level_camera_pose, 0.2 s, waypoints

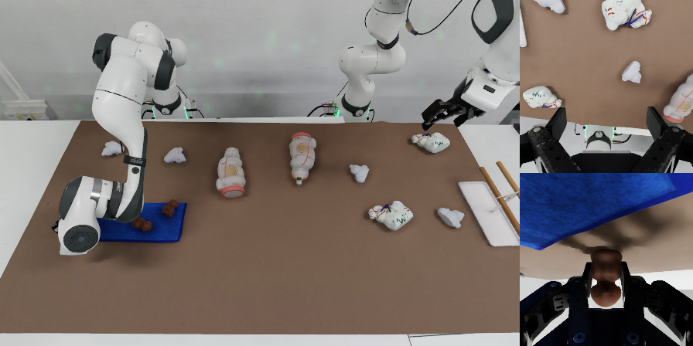R -587 848 470, -55 62 56, -68 6 -73, 35. L 481 539 559, -2 98 21, -99 1 -15, 88. Camera 875, 1 80 60, 100 -2 0
R353712367445562556432506427035 L620635390498598521401501485088

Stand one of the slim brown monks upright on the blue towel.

R350712367441558556431500427000
